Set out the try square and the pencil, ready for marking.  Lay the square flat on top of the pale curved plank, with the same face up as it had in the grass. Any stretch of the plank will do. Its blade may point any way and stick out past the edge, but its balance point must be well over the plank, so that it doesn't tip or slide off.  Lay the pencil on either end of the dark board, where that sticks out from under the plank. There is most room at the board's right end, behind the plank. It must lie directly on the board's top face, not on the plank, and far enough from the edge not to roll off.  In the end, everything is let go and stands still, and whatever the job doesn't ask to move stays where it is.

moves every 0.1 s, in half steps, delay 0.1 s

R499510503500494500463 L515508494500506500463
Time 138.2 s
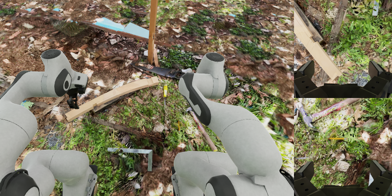C556 R567701378498600498498498400085e566614262 L415699378501600501500501400085e413615259

R499520503500488500463 L529516487500514500463
R499542507500478500467 L561534476500524500467
R499554509500470500477 L578544469502532499476
R498564512502464499487 L595554462502538499485
R498566512503460501500 L600556459500540500494
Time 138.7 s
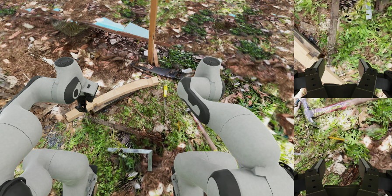C556 R566710379499600497517498402050e568612266 L428707373501600500479501402051e410616257

R498570510503458501500 L603558456500542500500
R498570510501458502500 L604558458500542500500
R497570512500460500500 L601560457500542500500
R497568512502460499500 L600560455500542500500
R498570512502460499500 L601558452499542498500
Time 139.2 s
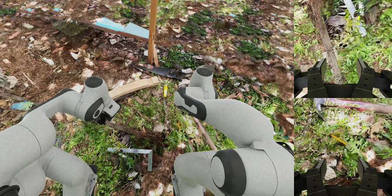C556 R565727381499600498553498415048e570609278 L455722361500600500442500418048e405614262

R498570510503460501500 L598560449499542498500
R498570512501460502500 L597560448500542500500
R498570512501460502500 L596560446500542500500
R498570510500458500500 L595560442500542500500
R498570512502458499500 L591564444499542498500
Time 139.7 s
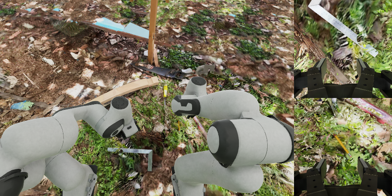C556 R565745383500600498581499441048e570607296 L480737346500600501415500448048e410609278

R498568510503460501500 L587572445499542498500
R499570509503460501500 L587576450498542501500
R499566509501462502500 L581578456500540500500
R498564510500464500500 L578578463500538500500
R498556510502468499500 L559574470500534500500
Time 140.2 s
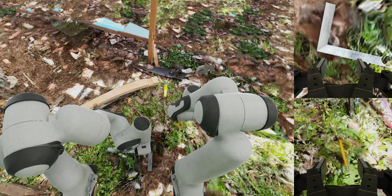C556 R564763385500600499597500475048e566609317 L502756332500600500401500485048e430609300

R497550508503470501500 L553568475501530502500
R499538503501480502500 L541552485500518500500
R502530506501490502500 L531542487500510500500
R501518506 L519526494
R496512502 L512516497
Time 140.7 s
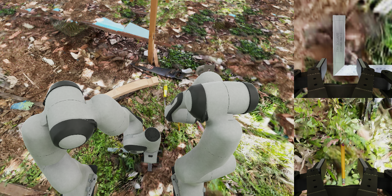C556 R564774386500600500600500494048e562614331 L512770327500600499400500505048e446616317

R498504501 L506508499
hold
hold
hold
hold
R499504503500500500476 L501506497
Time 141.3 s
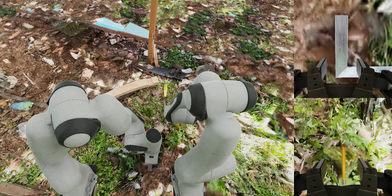C556 R564774386500600500600500494048e561615333 L513771326500600500400500505048e448617318

R500510504499500498476 L501510497
R500512504499500498479 L501514497
R502512504500500500489 L502514499
R502510504 L502514499
R502510504 L502514499
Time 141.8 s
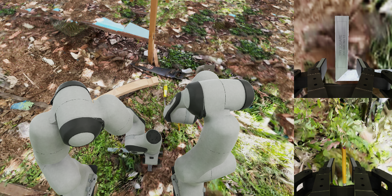C556 R564777387500600500600500494024e561617335 L513774326500600499400500505048e450619319

R500510504 L501514497
R497510503 L500512500503498501500
R502510504 L500512500
R502512504 L502512499
R502512504 L501514497
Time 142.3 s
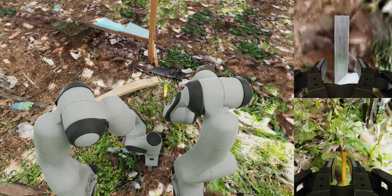C556 R564779387500600500600500494024e561618338 L513777325499600501400499504048e453621320

R499510503 L500514500
R499510503 L502514499
R499510503 L502514499
R501512502 L502514499
R501512502 L500512500
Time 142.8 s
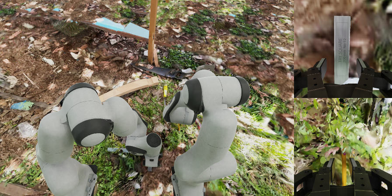C556 R564782388500600500600500495024e561620341 L513781325499600501400499504048e456623321

R501510502 L503506501
R500508500
R500506500
R500508500
R501508502
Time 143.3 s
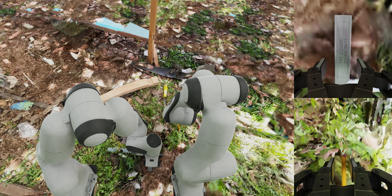C556 R564784388500600500600500495024e562622343 L514782325500600501400500504048e457624321

R501508502
R501510502
R500500500
hold
hold
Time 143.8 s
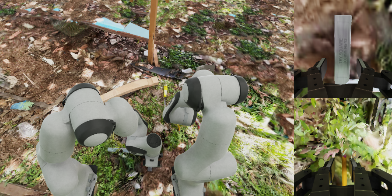C556 R564784388500600500600500495024e562622344 L514782325500600501400500504048e457624321

hold
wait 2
R500500500500500500476 L500500500500500500460
R500498500500498500476 L498498501497502499460
R502498499500500500480 L498498501497502499460
R502498499500500500490 L498500501499500498465
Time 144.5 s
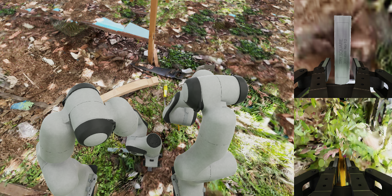C556 R564784388500600500600500495009e562622344 L513782325500600500400500505031e457624321

R500498500500500500493 L500500500500500500474
R500498500500498500493 L501500497500500500476
R499500498500500500493 L500500500500500500476
L500500500500500500476
hold
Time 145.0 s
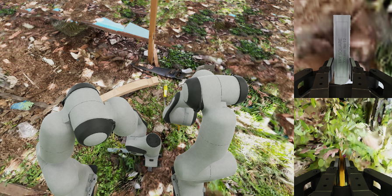C556 R564784388500600500600500495007e562622343 L513782325500600500400500505024e457624321

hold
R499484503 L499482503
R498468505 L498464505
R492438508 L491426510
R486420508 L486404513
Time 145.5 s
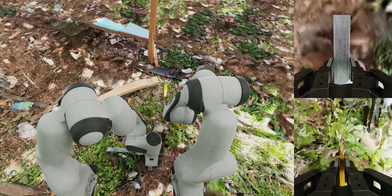C556 R564779389500600500600500495007e562619339 L514777326500600500400500504024e452621319

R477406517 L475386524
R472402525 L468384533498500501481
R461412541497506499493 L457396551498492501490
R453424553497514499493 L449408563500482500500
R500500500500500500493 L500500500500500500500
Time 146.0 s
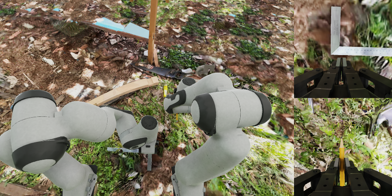C556 R556756397499600501600501491007e564609318 L506750336500600501400500499002e431608300

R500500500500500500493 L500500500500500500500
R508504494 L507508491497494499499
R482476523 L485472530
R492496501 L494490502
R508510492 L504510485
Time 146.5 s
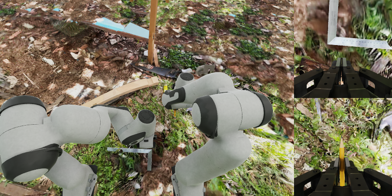C556 R554753399499600500599501490007e564609317 L505747339500600501400500497002e428608295

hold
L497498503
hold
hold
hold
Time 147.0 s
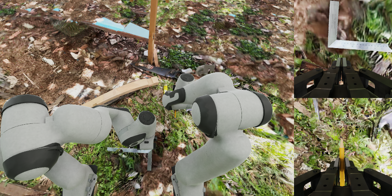C556 R555754398499600500599501490007e564609317 L505747338500600501400500497002e429608297

hold
hold
R488498512500504500493 L516540480500504500540
R476496525500508500493 L531578461498508501540
R450490550500516500493 L542614451497510499540
R434488565498522501493 L540614466497508499535
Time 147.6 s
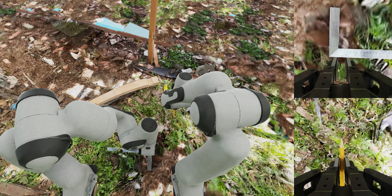C556 R552753402499600501599501485007e562610319 L508757331500600500400500501018e434610305

R419486580498524501493 L523578488502504499526
R417486586498526501493 L516548491502504499517
R416484588499528498493 L507512501504502498509
R415484586497528499493 L501506502
R416484588498528501493 L501504502
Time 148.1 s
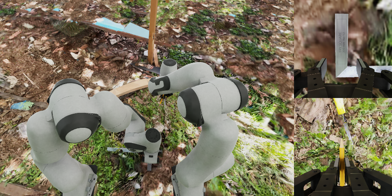C556 R531749422500600501593501462007e554616331 L512772328500600500400500505048e447618321

R416484588498528501493
R416484588500528500493
R413484587499528498493
R413488587497528499493
R416492588498526501493
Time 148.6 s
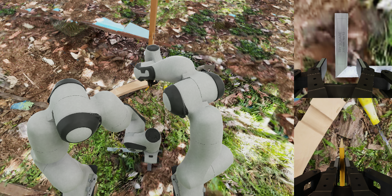C556 R510745445500600501580500440007e543627345 L512772328500600500400500505048e447618321

R418500587498526501493
R421506580498526501493
R431518568497522499493
R440522563500520500493
R458526544500514500493
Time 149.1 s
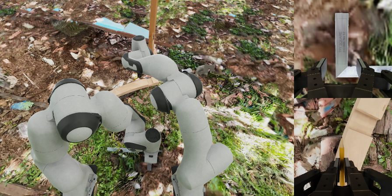C556 R491748465500600500564500423007e534647358 L513772328500600500400500505048e447618322

R468526531500508500493
R481518517
R485510511
R493502503
R496498500
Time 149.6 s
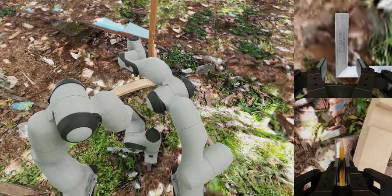C556 R485753471501600500560500420007e531660364 L513772328500600500400500505048e447618322

R497496499
R497498499
hold
R497498499
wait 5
R497504499 L501506497
R494508496 L500512496
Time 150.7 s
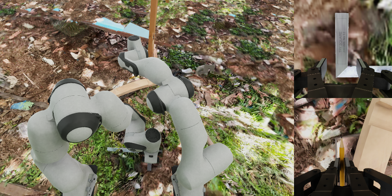C556 R485753471500600500560500420007e530660364 L513773328500600500400500505048e448619322

R489518494 L501522493
R487526495 L500528496498498501500
R488532497 L500530496
R489532496 L501530497
R493528499 L503522497
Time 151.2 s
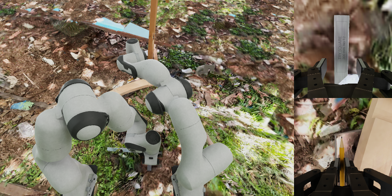C556 R482758469501600500560499420007e529662364 L512779326500600499400500504048e452622324

R496526500 L503516497
R498520501 L503508501
R499516503 L499506503
R499510503
R499508503
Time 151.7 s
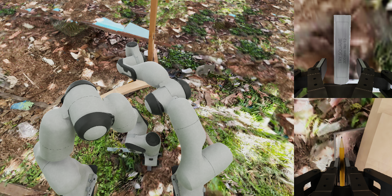C556 R482764469501600500560499420007e528664364 L513782326500600499400500504048e455625325

R499504503
hold
hold
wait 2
R498502501499500503514 L500498500500500500460
L500496500502500499460
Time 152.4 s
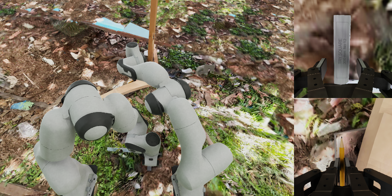C556 R482764469500600500560500420008e529665365 L513782326500600499400500504046e455625325

R500498500 L500496500502500499460
R500494500500500500495 L499498498500500500465
R499476498500500500490 L499500498500500500474
R502462499499500498493 L500502500500500500476
R505438496 L500502500500500500476
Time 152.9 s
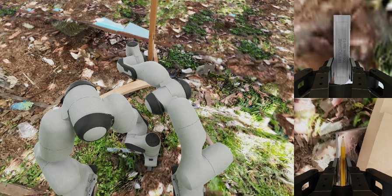C556 R481762469499600500560500420012e529663364 L513782326500600500400500504024e455624325

R505428496 L500502500500500500476
R516420482
R529418470
R539432459
R537442460
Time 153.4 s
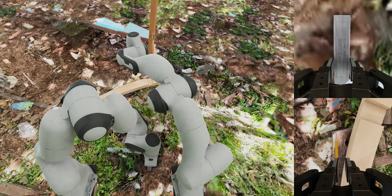C556 R485742466500600499560499420012e532651360 L513782326500600500400500504024e455624325

R529468470
R520482481
R509494492
R505500496
hold
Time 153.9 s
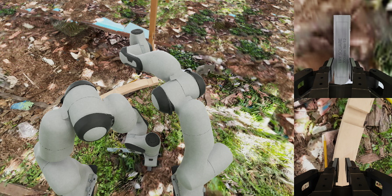C556 R490735461500600499560499420012e535640354 L513782326500600500400500504024e455624324

hold
L499484503
L497466503
L491426510
L487400514
L476384525
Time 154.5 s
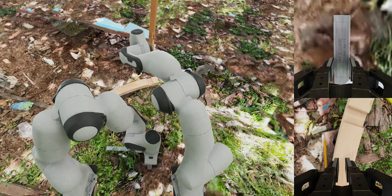C556 R490735460500600499560499420012e535640354 L512773327501600500400501504024e448619320

L471384534
L457396551501492502490
L449406563501482502490
L437430577501476502490
L433446587502472499490
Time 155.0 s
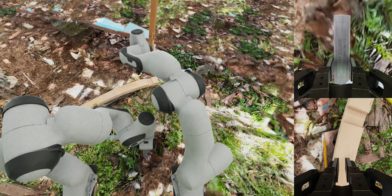C556 R490735460500600499560499420012e535640354 L503746340500600502400500494024e429608295

L428470596502470499490
L428482596503472501490
L428490596503472501490
L429490598503472501490
L431490597503472501490
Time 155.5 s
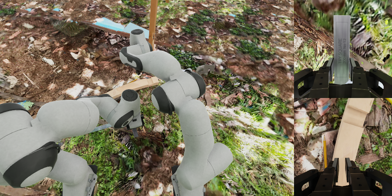C556 R490735460500600499560499420012e535640354 L484740366500600504406501467024e424607292

L432492601503470501490
L432490601504470500490
L431492599504472500490
L431492599503472501490
L431492599503472501490
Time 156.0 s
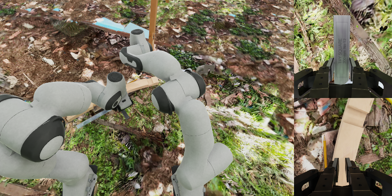C556 R490735460500600499560499420012e535640354 L465738392498600507419503442024e423607303

L430494602503470501490
L431496599503470501490
L436506595503472501490
L439512591503474501490
L448522577503478501490
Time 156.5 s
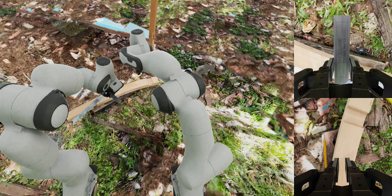C556 R490735460500600499560499420012e535640354 L447738417496600509438505422024e419610319

L457526568503480501490
L470526548501486502490
L478526535501494502490
L489516520
L495510513
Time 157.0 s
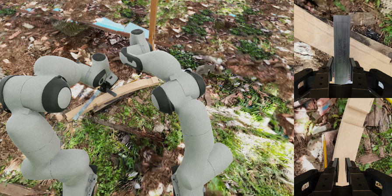C556 R490735460500600499560499420012e535640354 L437746431494599509448505415024e416616333

L500500504
L501496502
L501496502
L501496502
L501496502
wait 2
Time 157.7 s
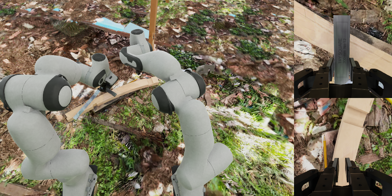C556 R490735460500600499560499420012e535640354 L437747432494599510448505415024e415617335

hold
L499502498
L499508498
L498522496
L497532497
L497534499501498497490
L498528501
L501520502
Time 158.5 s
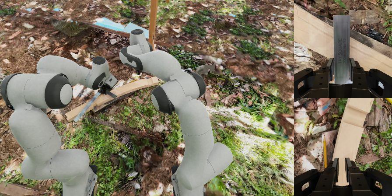C556 R490735460500600499560499420012e535640354 L436752431495599509449505414024e415618337

L501518502
L501514502
L499508503
L499504503
hold
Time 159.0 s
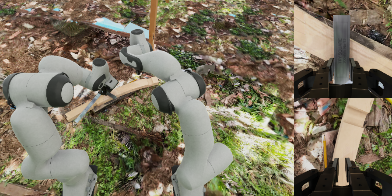C556 R490735460500600499560499420012e535640354 L436755431495599509449505414024e415619339

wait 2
L501502502500500500518
L501500502500500500518
L503500501500500500518
L499500498500500500510
hold
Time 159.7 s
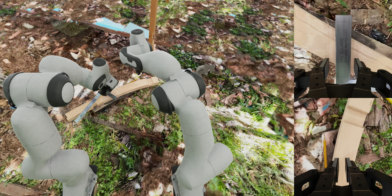C556 R490735460500600499560499420012e535640354 L436755432495599510449506414041e415619340

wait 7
L502498499
L502494499
L501478497
L500464496
L501440493
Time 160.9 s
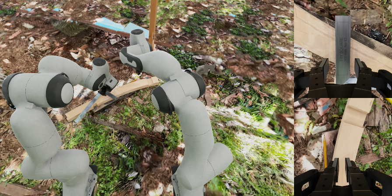C556 R490735460500600499560499420012e535640354 L436753431495599510449506414042e415618337

L504428489
L494418476
L482418464
L472432460
L473444462
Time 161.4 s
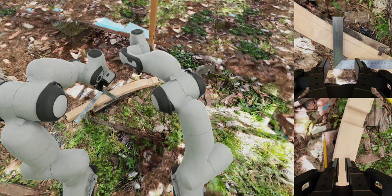C556 R490735460500600499560499420012e535640354 L434733426494599510449506414042e416611322

L484466472
L490478481
L496492491
hold
hold
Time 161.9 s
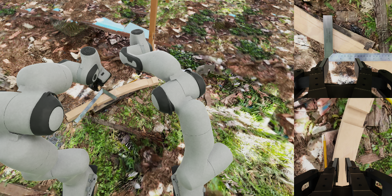C556 R490735460500600499560499420012e535640354 L430726421494599510449506414042e417608312

hold
hold
hold
hold
hold
hold
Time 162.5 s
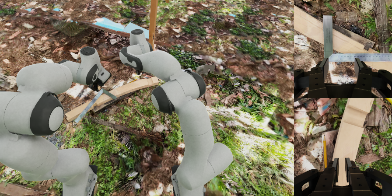C556 R490735460500600499560499420012e535640354 L430726421495599510449506414042e417608312

hold
hold
hold
hold
hold
